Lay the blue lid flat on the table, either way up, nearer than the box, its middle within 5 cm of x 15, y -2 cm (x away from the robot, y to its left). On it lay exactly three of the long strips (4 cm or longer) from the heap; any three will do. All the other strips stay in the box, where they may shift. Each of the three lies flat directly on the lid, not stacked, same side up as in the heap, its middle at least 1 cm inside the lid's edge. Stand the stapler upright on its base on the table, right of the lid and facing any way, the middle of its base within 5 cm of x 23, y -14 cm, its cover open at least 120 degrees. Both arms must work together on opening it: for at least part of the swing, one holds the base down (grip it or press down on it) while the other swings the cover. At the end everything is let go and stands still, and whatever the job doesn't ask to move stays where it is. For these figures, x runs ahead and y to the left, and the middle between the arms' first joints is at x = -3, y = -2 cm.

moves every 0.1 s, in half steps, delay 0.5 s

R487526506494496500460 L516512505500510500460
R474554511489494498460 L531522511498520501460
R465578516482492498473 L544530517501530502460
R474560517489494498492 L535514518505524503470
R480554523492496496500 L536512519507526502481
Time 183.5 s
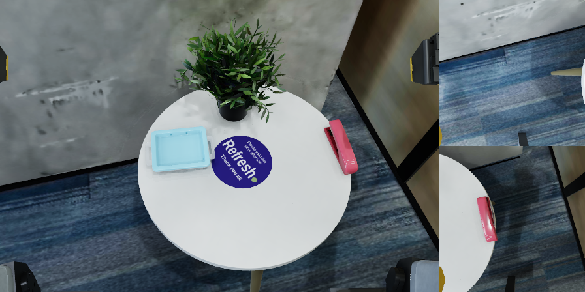C558 R584606351497587548600502503093 L409605346502587549600497502093

R477558527492496494500 L543510521509530501500
R467574526487494494500 L552518523506536500500
R476558523490496495500 L542510518508530499500
R478558522490498495500 L542508519508530499500
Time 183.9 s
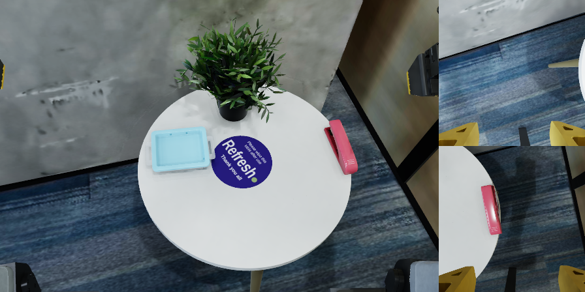C558 R580615351494591541600503508049 L413610347506589545600497494036

R476560523490496495500 L546514523508532497500
R467576522486494496500 L556520523506536498500
R476562517489496498500 L545516521505530496500
R477562518490496495500 L546518523505530496500
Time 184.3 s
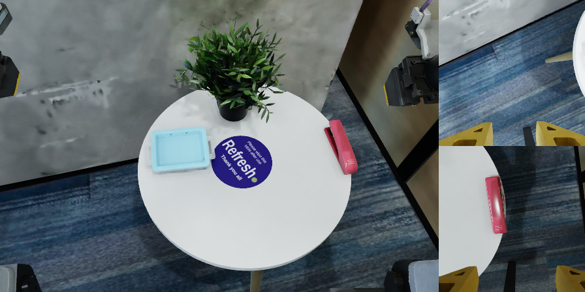C558 R575625354494594533599502513047 L419615348510590543598498482024

R473564520490496495500 L548520524505532496500
R465580520485494494500 L559526524503538497500
R475564515488496496500 L547518520503530497500
R483564512491498497500 L549522521503534497500
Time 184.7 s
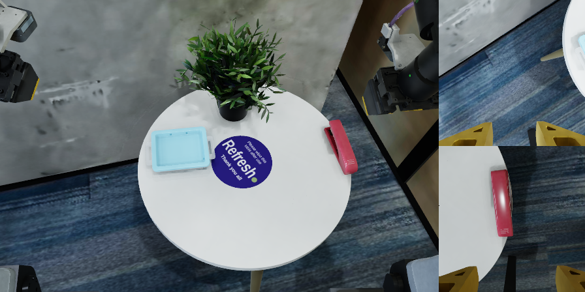C558 R570635356494596526599502517047 L424618350515590542595499468024

R485566511492498496500 L556526523505538496500
R484570508492498496500 L558528523503538495500
R485582505492498496500 L568536526501544496500
R492586503 L573538528503548497500
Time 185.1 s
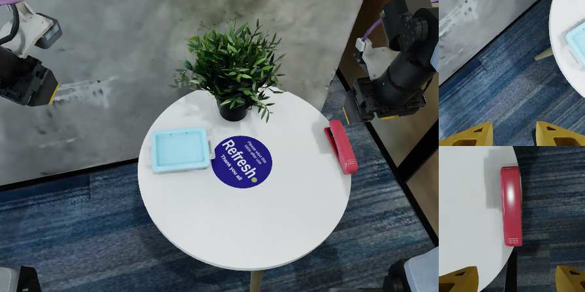C558 R566646359494598518598502521047 L430622352520590539590499456024

R497562505 L560528522503540495500
R497536505 L562530521503542495500
R497512509 L569532523503546495500
R497508505 L559526518503538495500
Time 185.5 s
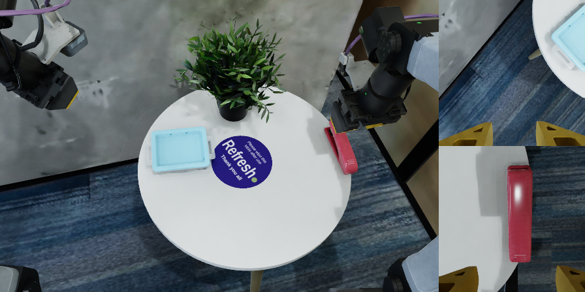C558 R563656360495599514597502523047 L437627355525591534582500442024

R499508498 L566530520503542495500
R500508494 L569530523503546495500
R499508492 L559522518502538493500
R499510492 L566524522502542493500
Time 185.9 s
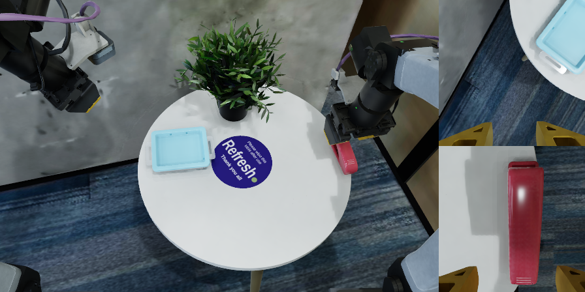C558 R563664361495599513597502523047 L444633358530591528569499428024

R499508492 L570516527506546492500
R499508492 L561506526508538491500
R499510492 L568516526504542492500
R499510492 L569520523504544492500
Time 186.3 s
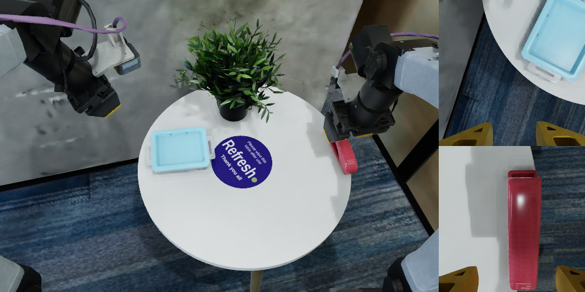C558 R562664362495599514597502523047 L452641360533592519554498416024

R499508492 L560510520503536491500
R499508492 L551522512501530491500
R499510492 L541522509501526491500
R499510492 L540524512503524491500
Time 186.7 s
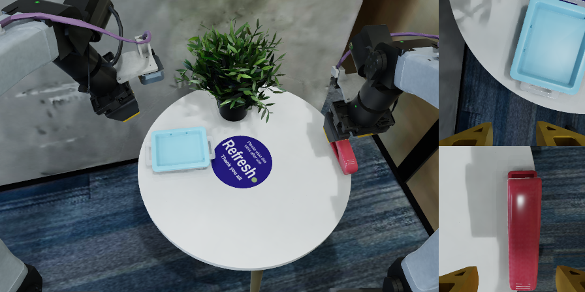C558 R562664362495599515597502523047 L460647362535593512538497408024

R499508492 L535526509501518491500
R499510492 L528522507501512491500
R499510492 L522520503501510491500
R499508492 L518524496497508492500
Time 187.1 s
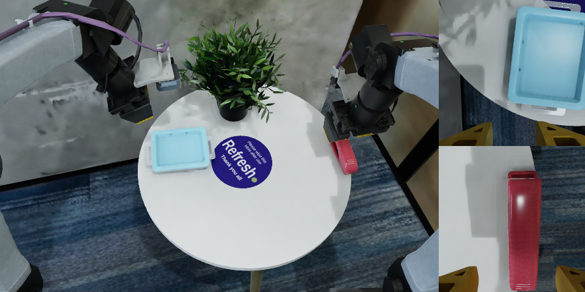C558 R562664362495599515597502523047 L466653365536593506524497403024

R499508492 L516526492496508493500
R499510492 L516526490496508493500
R499510492 L516526490496506493500
R499510492 L516526490493506492500
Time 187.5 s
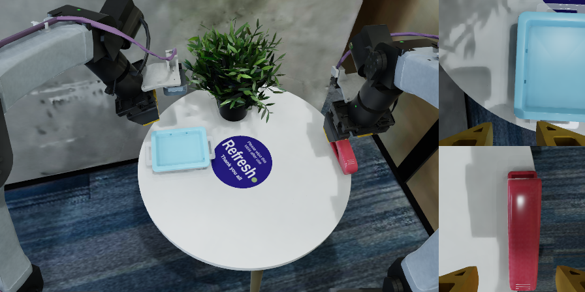C558 R562664362495599515597502523047 L468657367537593506518499402024

R499508492 L516520492493506492500
R499508492 L516514492494506494500
R499508492 L515510489494506494500
R501508491 L515508489494506494500
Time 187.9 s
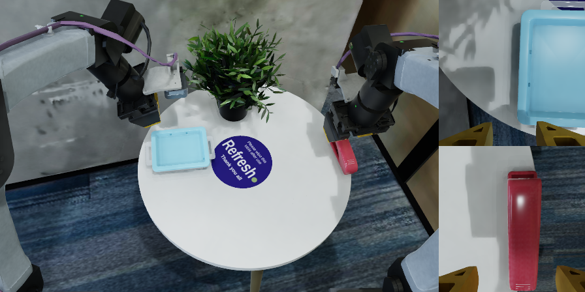C558 R562664362495599515597502523047 L468660367537593506517500402024

R501508491 L515508489494506494500
R501508491 L515508489494506494500
R501508491 L513508489494506494500
R499508492 L513508487494506494500
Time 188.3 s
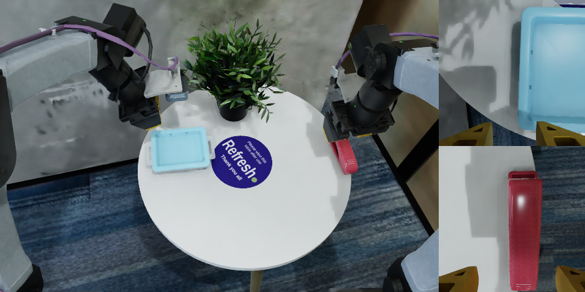C558 R562664362495599515597502523047 L468662367537592506517500401024

R500506494 L511506490494506494500
R501504496 L509504490496504495500
R501504496 L509506490496504495500
R501502496 L509506490496504495500
R501502496 L509504490496504495500
R501502496 L509502490496504495500
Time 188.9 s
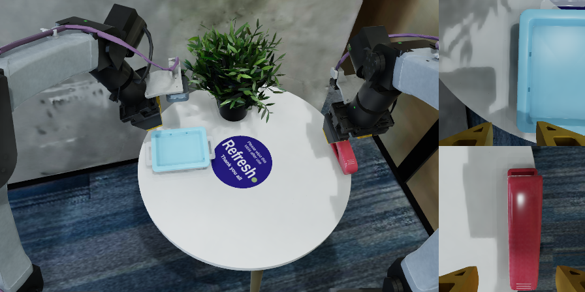C558 R562665361496599514597501523047 L469662367538592506516499401024

R501502496 L509502490496504495500
R501502496 L508502491494504496500
R501502496 L508502491494504496500
R501502496 L509502490496504495500
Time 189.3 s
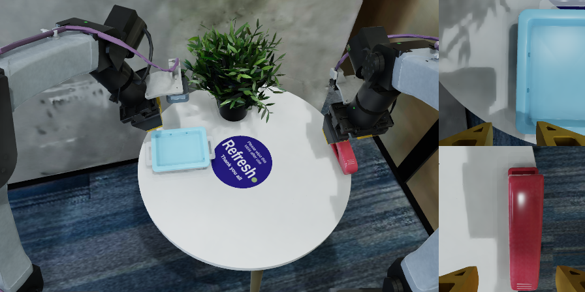C558 R562665361496599514597501523047 L469662367538592505516499401024

L508502491496504495500
L508502491494504496500
L508502491496504495500
L508502491496504495500
R508512499 L525516492494504496500
R513524500 L540530493494506496500
R513522502498498501500 L538530494494506496500
R509512508 L525522494495504497500
R507500515504498501500 L511508496
R507512515507498502500 L506514498
R508526512507498502500 L504524499496498495500
R508526512 L503526497494498496500
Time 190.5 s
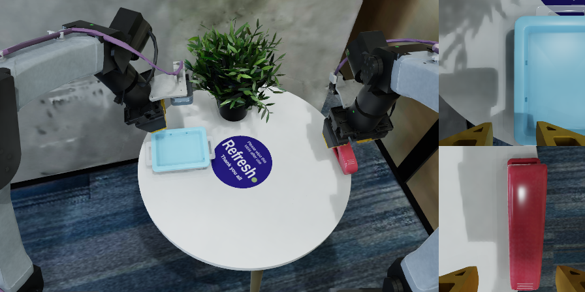C558 R563667359496599511597501523047 L472664367539592504513499401024

R507524515 L503528495495498497500
R507518521507498502500 L505524496497498497500
R506518519507498502500 L505522496496498495500
R508514516 L504516499494498496500
